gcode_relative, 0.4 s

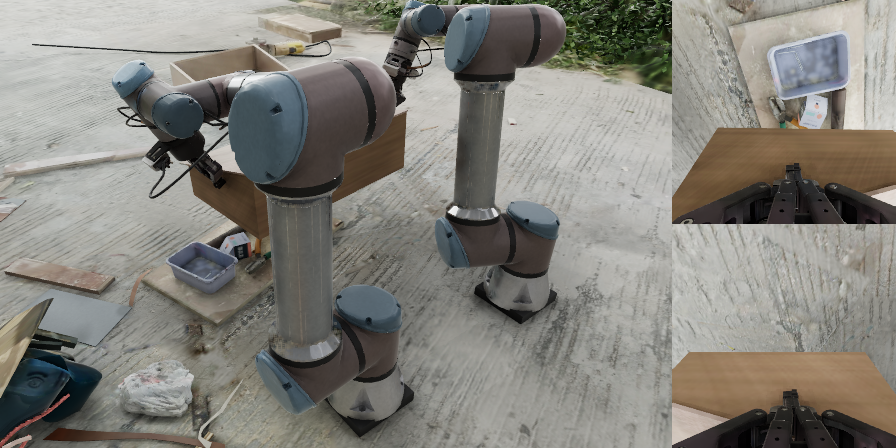R 545 -260 285, -5 49 -87, -100 -9 0, 0. L 486 269 276, 4 -49 -87, 99 10 -1, 0. Camera -504 709 845, 66 -52 -54, -61 -79 1

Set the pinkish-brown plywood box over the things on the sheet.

T1 G91 G1 X10.3 Y20.9 Z0.0 A-0.2 B-0.2 C1.5 S0.2
T2 G91 G1 X-4.9 Y18.3 Z-0.6 A0.0 B0.1 C1.6 S0.5
